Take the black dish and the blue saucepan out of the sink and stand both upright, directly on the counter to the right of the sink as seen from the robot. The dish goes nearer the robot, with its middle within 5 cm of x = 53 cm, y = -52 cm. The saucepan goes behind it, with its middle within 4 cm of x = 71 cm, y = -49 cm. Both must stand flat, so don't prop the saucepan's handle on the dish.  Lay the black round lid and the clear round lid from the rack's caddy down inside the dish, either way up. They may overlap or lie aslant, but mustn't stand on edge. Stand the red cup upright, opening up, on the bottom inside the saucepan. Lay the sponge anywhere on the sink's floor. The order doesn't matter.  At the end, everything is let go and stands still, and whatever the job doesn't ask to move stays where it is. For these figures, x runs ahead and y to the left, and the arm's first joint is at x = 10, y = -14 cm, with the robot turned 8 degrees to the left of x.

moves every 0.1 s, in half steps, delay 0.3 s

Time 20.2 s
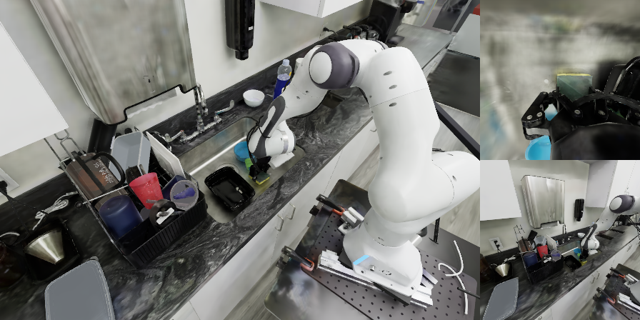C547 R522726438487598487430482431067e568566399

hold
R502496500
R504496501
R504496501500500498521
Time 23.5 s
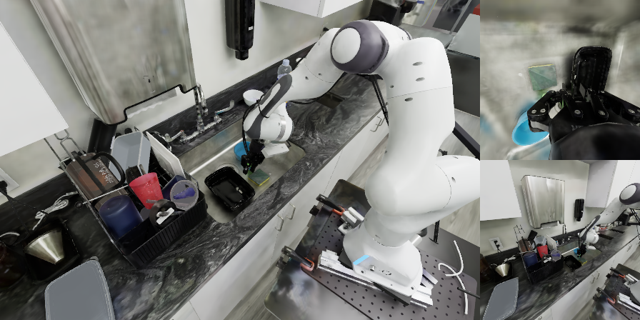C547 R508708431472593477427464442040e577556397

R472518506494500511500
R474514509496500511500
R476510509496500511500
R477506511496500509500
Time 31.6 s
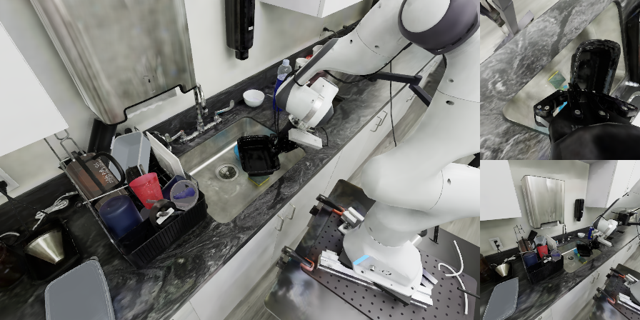C547 R535678429456589493411455493011e595529371

R601480542507530497490
R599482544505528497490
R599482544505528497490
R597484545505526497490
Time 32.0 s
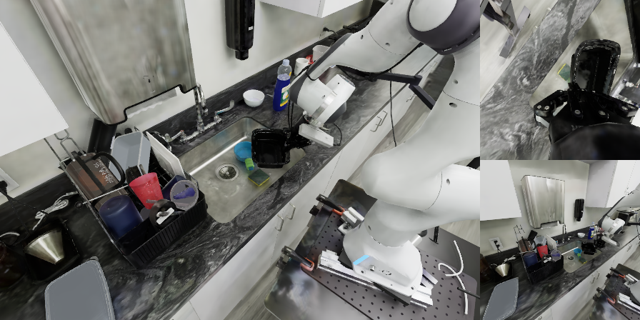C547 R548676436456590501410456508011e597527368

R592482546504528499490
R590480550504530499490
R587480553502530500490
R587480553502532500490
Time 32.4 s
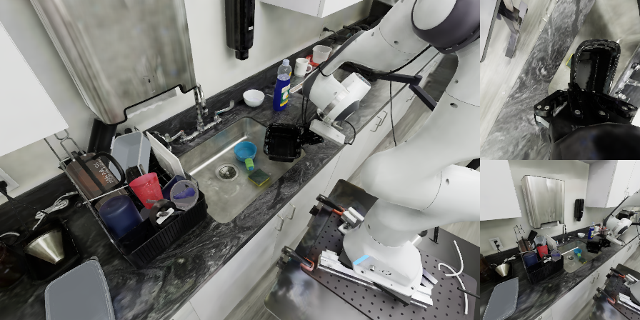C547 R562675442458590508412457520011e600527367

R587482553502532500490
R587486553502534500490
R587492553502536500490
R588496556502538500490
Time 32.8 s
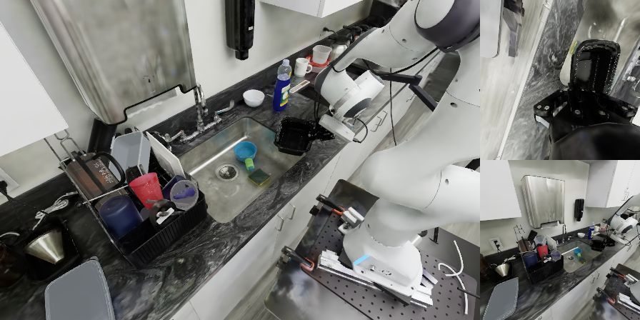C547 R575674449460590515416457533011e603527367

R586504555502540500490
R586512557502542498490
R579522552502534498490
R570526548500526498490
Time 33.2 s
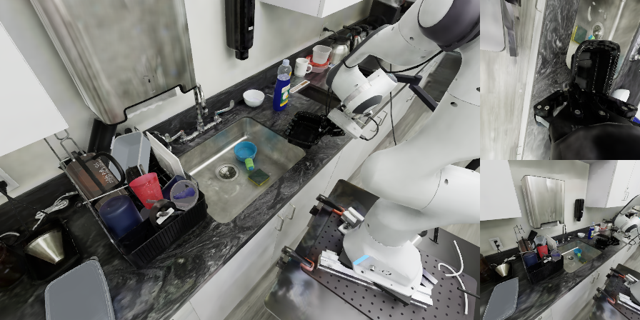C547 R587672455462590521423457546011e605527368

R551524537500518498490
R542528531503516497490
R535530526503514497490
R530530523503514497490
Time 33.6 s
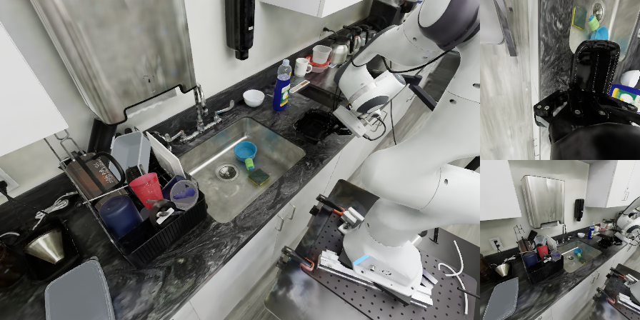C547 R597674461465590526431456558011e608529371

R524528520503510497490
R519526516503506497490
R517526514503504497490
R516522512505502495490
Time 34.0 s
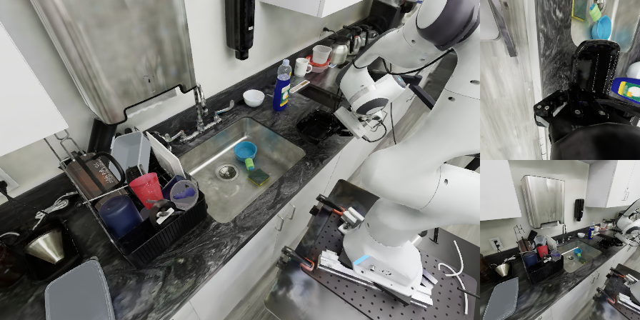C547 R600678463467590528435457563011e610532375

R516522512505500495490
R514522509505500495490
R514516511505500495490
R512512511505500495490
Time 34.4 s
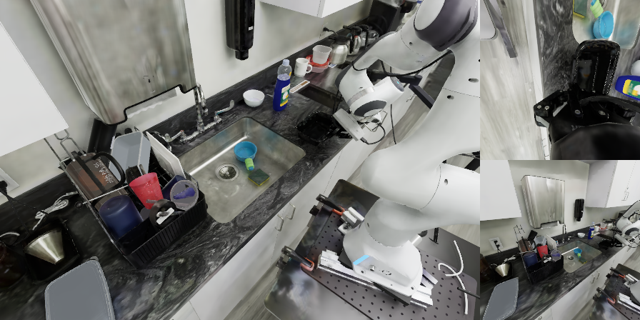C547 R601681464467590528437457564011e612534378

R512506511505500495490
R512504509505500495490
R512502509503500495490
R515502507
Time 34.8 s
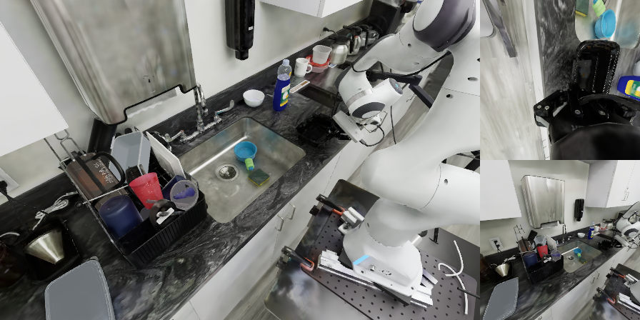C547 R601683464467590529436457564011e612535379

R511502506
R507502504
R503502503
hold
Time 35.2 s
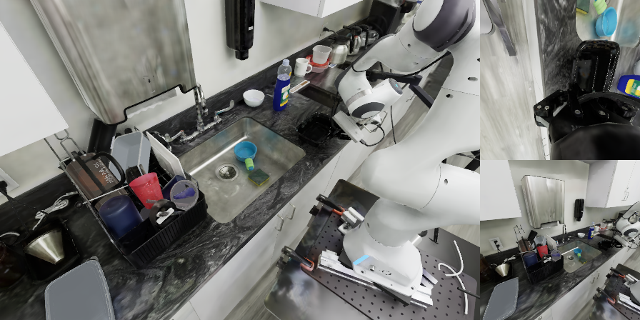C547 R602683465469590529436457564011e613535380

hold
hold
hold
R500500498500500500526
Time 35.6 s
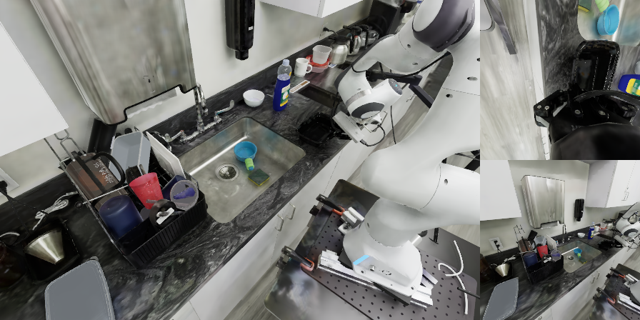C547 R603684465469590530435457563011e613536380

R500500498500500500526
R500500498500500500525
R500500498500500500517
R500500498500500500509
hold
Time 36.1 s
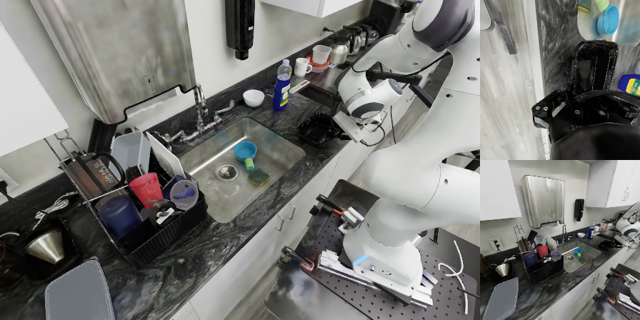C547 R603684465469590530435457563023e613536380

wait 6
R506480493
R511460486
R499436467500498500500
R485416448498494500500
R459416432496490499500
